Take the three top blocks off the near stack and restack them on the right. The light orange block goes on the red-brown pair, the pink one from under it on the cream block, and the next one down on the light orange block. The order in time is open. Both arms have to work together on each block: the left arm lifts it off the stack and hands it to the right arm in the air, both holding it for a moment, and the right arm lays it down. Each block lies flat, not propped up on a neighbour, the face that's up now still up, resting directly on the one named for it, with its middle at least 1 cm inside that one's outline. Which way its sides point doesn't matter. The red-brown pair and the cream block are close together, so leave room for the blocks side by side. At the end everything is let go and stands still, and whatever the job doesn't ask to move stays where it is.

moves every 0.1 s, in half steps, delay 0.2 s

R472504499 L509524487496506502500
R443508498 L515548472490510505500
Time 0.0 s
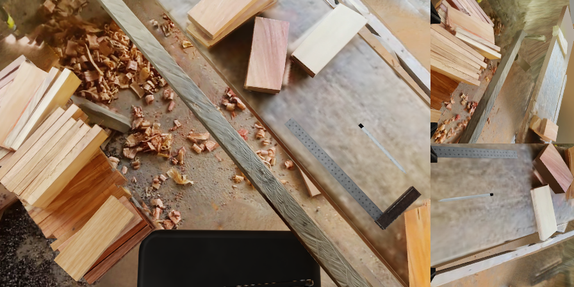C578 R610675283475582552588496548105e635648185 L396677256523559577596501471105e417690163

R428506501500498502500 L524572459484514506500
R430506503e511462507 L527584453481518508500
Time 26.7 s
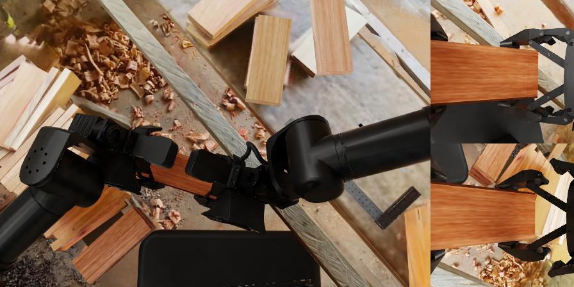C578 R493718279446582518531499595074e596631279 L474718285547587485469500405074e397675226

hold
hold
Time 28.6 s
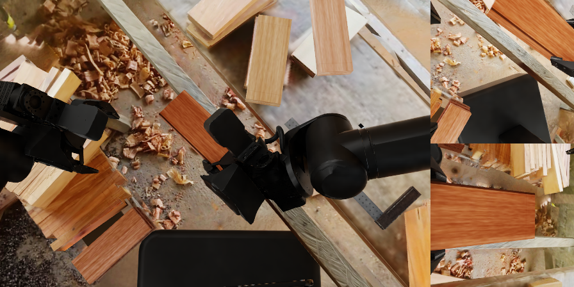C578 R503700295464582544577499564074e604626274 L447699294548587485469500405105e388660224

R536464563502550500490
R541474566502552502490
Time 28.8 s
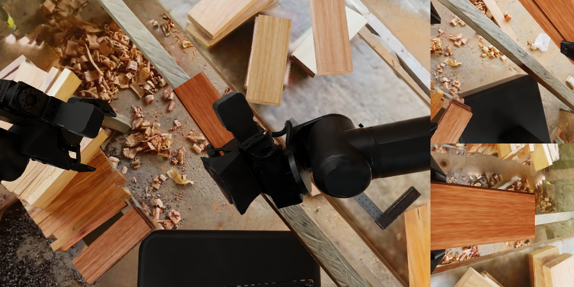C578 R507696300473583550588499548074e605625274 L447698294547587484468500405105e387658224

R541484566500552502490
R543496564498552500490 Le494482501
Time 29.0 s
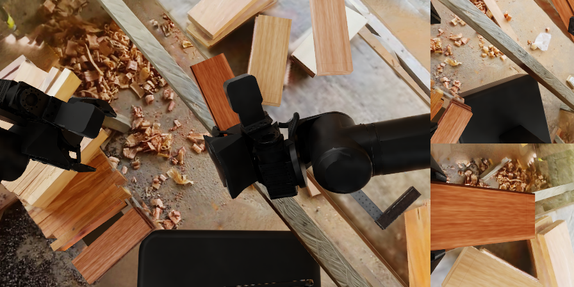C578 R511693308483582555595499530074e605625274 L447699294547587484468500405105e387658224

R541500566500550500490 Le492478501
R543506568500546500490
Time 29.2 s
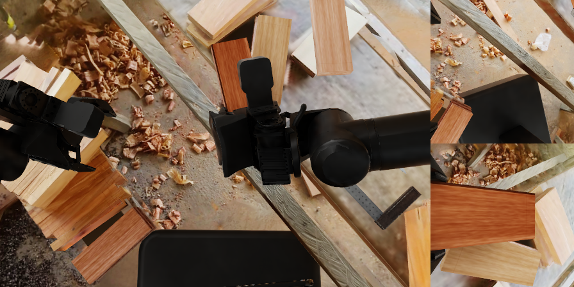C578 R516692315494582557599500511074e604626275 L447699294548587485469500405105e387657224

R543508568500542500490e479488510
R538518561500524500490e488482505
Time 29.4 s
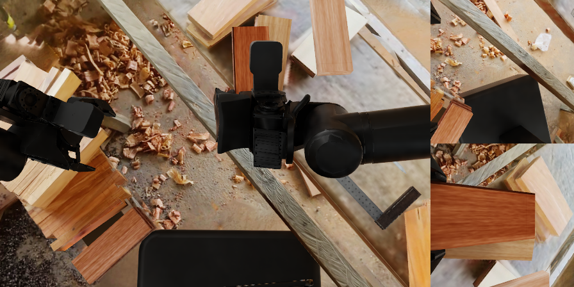C578 R521692321504582557600500494074e602626276 L447699294547587485469500405105e386656224

R534522557
R525536534
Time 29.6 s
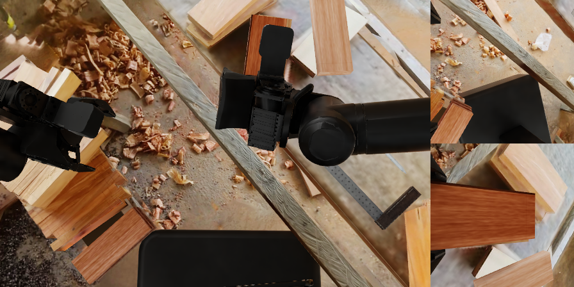C578 R524693328509582556599501484074e601626276 L447699294547587484469500405105e386656224

R513542513 Le494482501
R502538498 Le494482501
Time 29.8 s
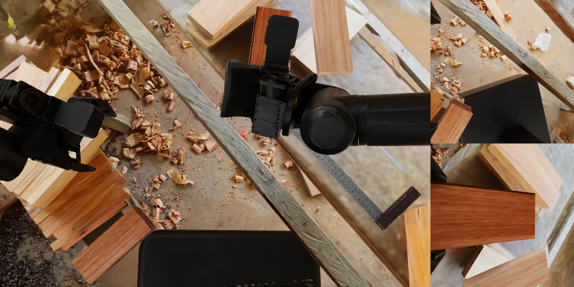C578 R527696332509582557599500483074e601626276 L447699294547587484468500405105e386655225

R502528498e488494505
R500514500e490488503
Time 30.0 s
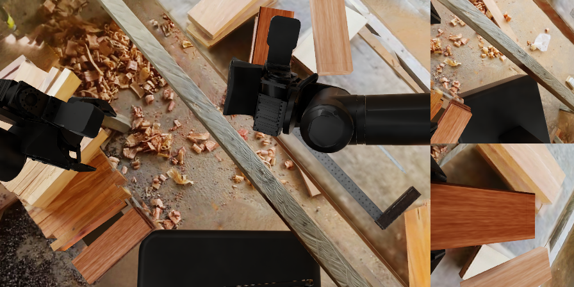C578 R527700332510582556599500483074e600627277 L447699294547587485468500405105e386654225

R502506498
R504506498
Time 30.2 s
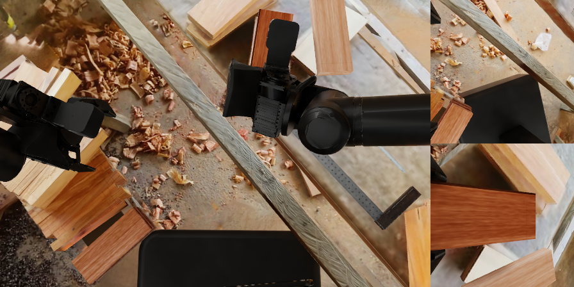C578 R527701332509582557599500483074e600626277 L447699294547587484469500405105e386653225

R504506498
R502508498
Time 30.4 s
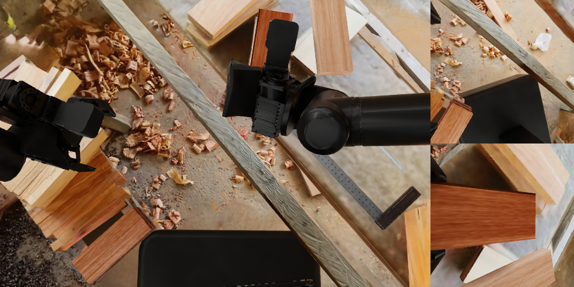C578 R527701332509582557599500483074e599626277 L447699294547587484468500405105e386653225

R502508498
R502506498
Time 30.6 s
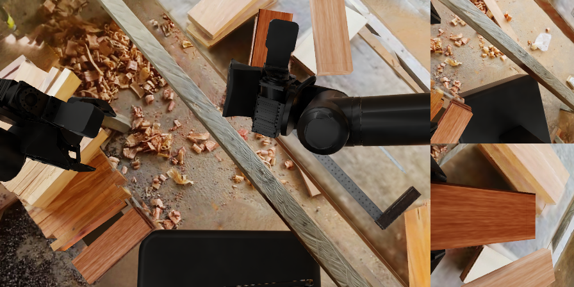C578 R527701332509582557599500483074e599626277 L447699294547587484468500405105e386653225

R504506498
R504506498498500498531
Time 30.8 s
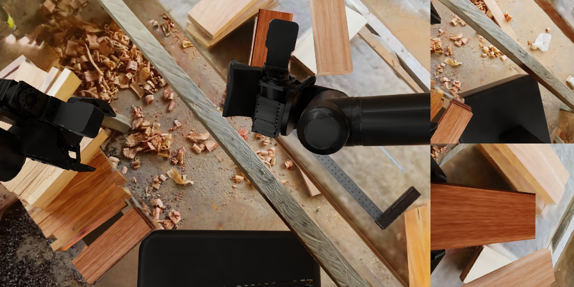C578 R527701332509582557599500483074e599626277 L447699294547587484468500405105e386653225

R502506498498500498531
R502504498500500500527
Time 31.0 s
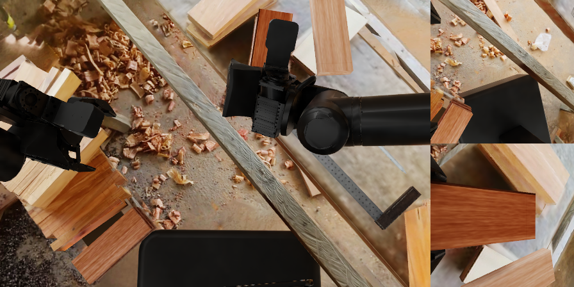C578 R527701332510582557599500483076e599626277 L447699294547587484469500405105e386653225

R498498498500500500511
R497480486
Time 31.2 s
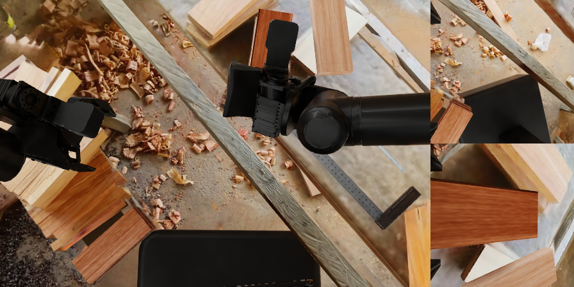C578 R527702332510582556599500483102e599626277 L447699294547587484469500405105e386653225

R495462474
R490436463
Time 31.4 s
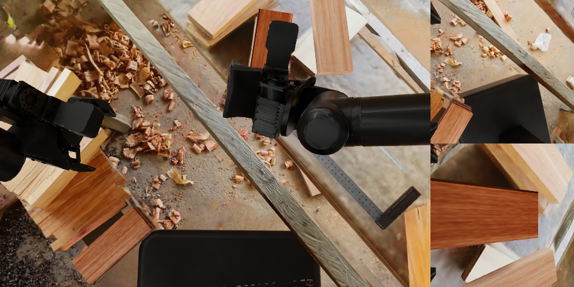C578 R527701331511582556599499483104e600625277 L447699294547587484469500405105e386653225

R489424455e507446487
R485418451e503436486
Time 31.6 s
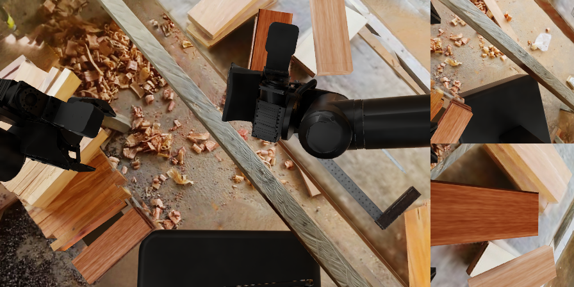C578 R527696327511583555598498483104e600622276 L447699294547587484469500405105e386653225

R489416453
R490430461
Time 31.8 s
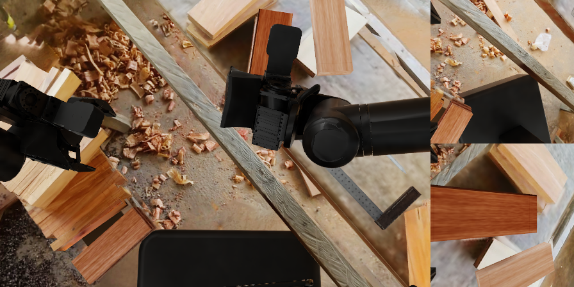C578 R526689322511583555598499482104e601617275 L447699294547587484469500405105e386653225

R491440469
R494466482e495458488
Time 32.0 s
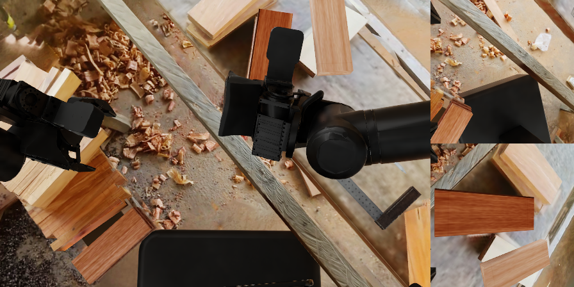C578 R525682317511582556599499483104e601613274 L447699294547587484469500405105e386653225

R496486496e493466493
R502494502
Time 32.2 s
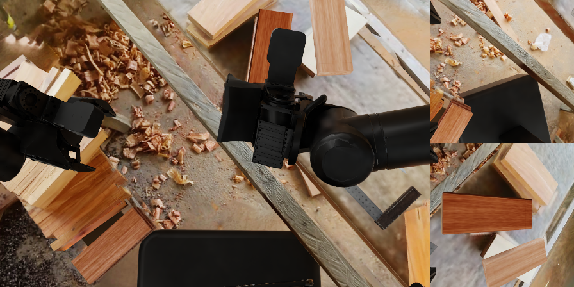C578 R524678315510583555599500483104e601610273 L447699294547587484469500405105e386653225

hold
hold
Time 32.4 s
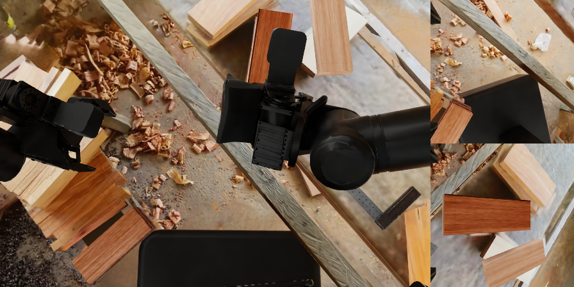C578 R524678315510582556599499483104e601608272 L447699294547587484469500405105e386653225

hold
hold
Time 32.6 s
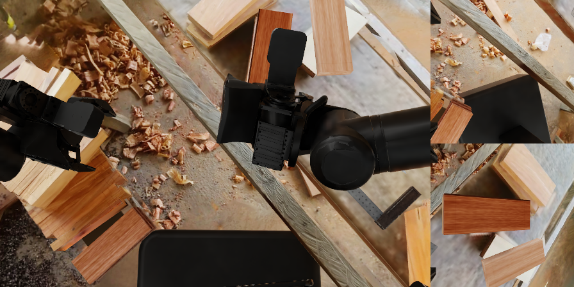C578 R524678315510582556599499483104e601608272 L447699294547587484469500405105e386653225

hold
hold
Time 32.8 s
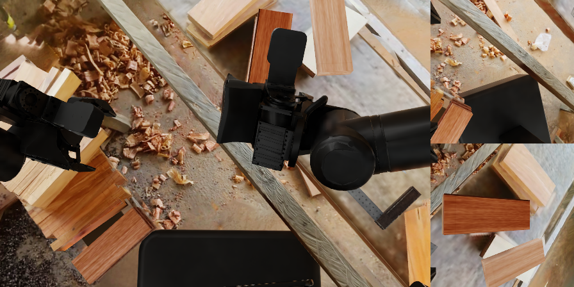C578 R524678315510582556599499483104e601608272 L447699294547587484469500405105e386653225

hold
hold
